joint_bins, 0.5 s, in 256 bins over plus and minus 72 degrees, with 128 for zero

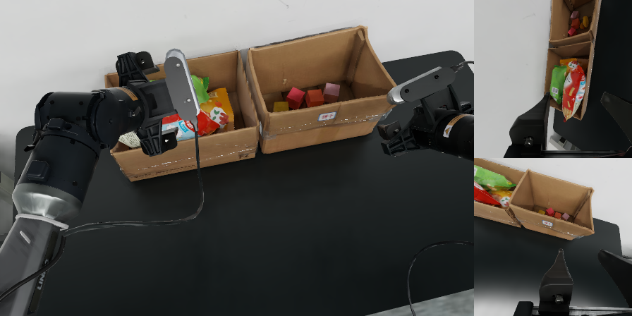R joints 7 80 -58 -5 32 -8, 377 -260 260, 64 3 -77, 24 -96 16, 62. L joints -15 99 -91 -8 46 74, 450 134 314, 60 -27 -75, -80 -13 -59, 91. Camera 90 75 800, 44 -8 -89, -17 -99 0

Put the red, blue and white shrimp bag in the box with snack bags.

done
